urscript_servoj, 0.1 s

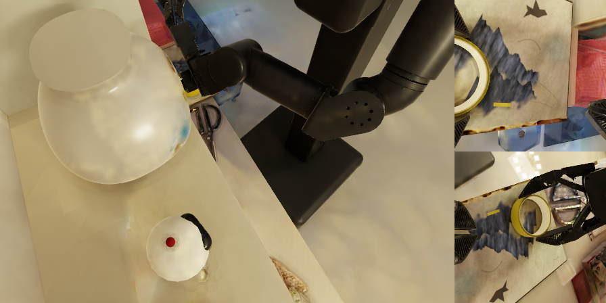R joints 80 -48 -43 -125 -25 2 41, 202 -354 95, 41 53 -74, 79 -62 -1, 4. L joints -38 8 -75 -95 3 48 -41, 270 -226 21, -13 -63 -77, -98 20 1, 81. Camera 573 316 719, -29 -36 -89, -74 67 -3
servoj([1.3914, -0.8303, -0.7495, -2.1738, -0.4370, 0.0313, 0.7165]) # right
rq_move(244) # right
servoj([-0.6594, 0.1468, -1.3014, -1.6552, 0.0560, 0.8358, -0.7191]) # left
rq_move(54) # left

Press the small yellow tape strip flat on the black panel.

servoj([1.3931, -0.8290, -0.7526, -2.1762, -0.4380, 0.0326, 0.7178]) # right
rq_move(191) # right
servoj([-0.6616, 0.1466, -1.3014, -1.6585, 0.0565, 0.8384, -0.7217]) # left
rq_move(15) # left
